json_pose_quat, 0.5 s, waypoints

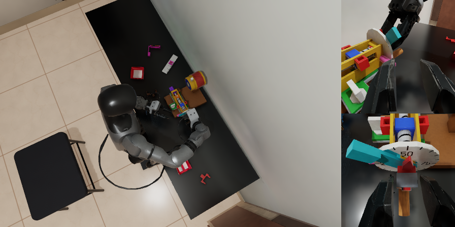R 311 -82 103, -3 73 -69, 100 3 -1, 31. L 219 -32 126, 68 -72 -13, -73 -69 0, 29. Camera 87 -322 1257, 12 25 -96, 90 -44 0
{"right": {"position": [0.311, -0.082, 0.103], "rotation": [0.287, -0.641, -0.658, -0.271], "gripper": 0.031}, "left": {"position": [0.219, -0.032, 0.126], "rotation": [0.260, 0.691, -0.297, 0.605], "gripper": 0.029}}

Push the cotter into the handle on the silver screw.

{"right": {"position": [0.311, -0.097, 0.113], "rotation": [0.287, -0.642, -0.658, -0.269]}}
